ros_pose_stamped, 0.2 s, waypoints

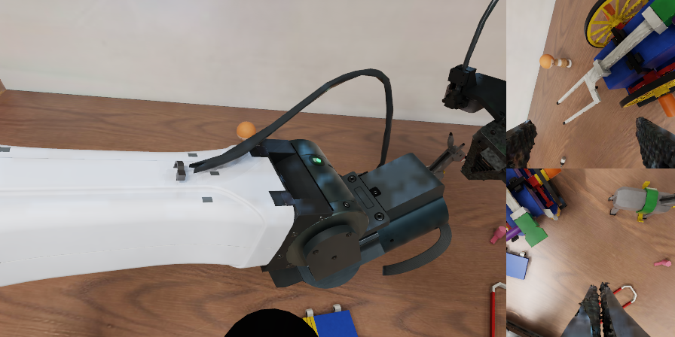R 306 -267 262, 29 11 -95, 60 -80 9, 0. L 260 -37 209, 75 7 -66, -59 -38 -71, 75. Camera -25 2 567, 70 4 -71, 9 -100 3
right_pose: {position: {x: 0.3057, y: -0.2673, z: 0.2615}, orientation: {x: -0.935, y: -0.319, z: -0.154, w: 0.004}}
right_gripper: {position: 0.0000}
left_pose: {position: {x: 0.2601, y: -0.0368, z: 0.2087}, orientation: {x: -0.764, y: 0.496, z: -0.324, w: 0.254}}
left_gripper: {position: 0.0748}

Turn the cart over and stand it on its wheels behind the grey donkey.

right_pose: {position: {x: 0.3034, y: -0.2627, z: 0.2695}, orientation: {x: -0.935, y: -0.310, z: -0.171, w: 0.011}}
left_pose: {position: {x: 0.2755, y: -0.0468, z: 0.2094}, orientation: {x: -0.724, y: 0.632, z: -0.201, w: 0.190}}
left_gripper: {position: 0.0757}
